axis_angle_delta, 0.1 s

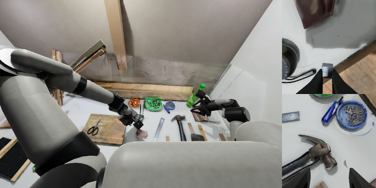R 420 -273 150, 37 52 -77, 81 -58 0, 41. L 358 136 74, -5 -5 -100, -72 70 0, 10. Base. Camera 65 62 651, 70 0 -72, 0 -100 0

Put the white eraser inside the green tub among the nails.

right position: 0.0 0.0 0.0; rotation: -0.58 -0.80 0.13 0.1; gripper: 4.2
left position: -0.6 1.5 0.2; rotation: -0.34 0.10 0.94 8.5; gripper: 0.5
base: 0.0 0.0 0.0
